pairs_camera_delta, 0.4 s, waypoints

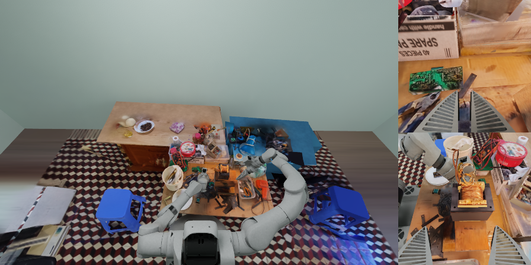R 304 316 1267, -58 50 64, 8 -75 66, 119. L 48 400 1510, 7 2 100, 99 12 -7, 21. Camera 1460, 2 -65 -76

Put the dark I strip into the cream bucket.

R: position x=+9 y=+1 z=-6 rotation rx=+0.2 ry=+0.0 rz=+0.0 grip=+1 | L: position x=+4 y=-1 z=+15 rotation rx=+0.5 ry=+0.4 rz=+0.0 grip=+1
